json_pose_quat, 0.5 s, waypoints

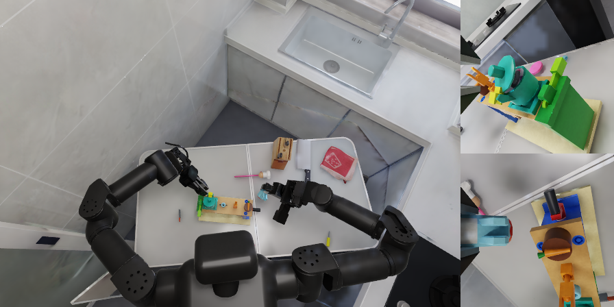R 334 -203 198, 32 46 -83, 32 77 55, 36. L 341 78 248, -54 -58 -61, 80 -13 -58, 24. Camera 76 -20 1373, 35 -2 -93, -8 -100 0
{"right": {"position": [0.334, -0.203, 0.198], "rotation": [0.111, 0.204, 0.934, 0.272], "gripper": 0.036}, "left": {"position": [0.341, 0.078, 0.248], "rotation": [0.001, 0.608, 0.658, -0.444], "gripper": 0.024}}

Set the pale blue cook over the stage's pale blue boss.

{"right": {"position": [0.326, -0.115, 0.260], "rotation": [-0.092, 0.386, 0.858, 0.325], "gripper": 0.022}, "left": {"position": [0.341, 0.078, 0.247]}}
